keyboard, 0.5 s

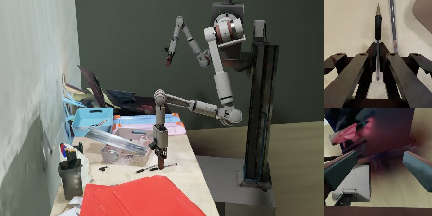R 44 630 2603, -24 97 4, 18 0 98, 78. L -6 838 1528, 1 100 -1, -41 1 91, 5. Base. Camera 857, 0 34 94, 100 0 0

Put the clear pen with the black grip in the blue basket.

L> a11 r88 w16 i2 q2 l2 x4
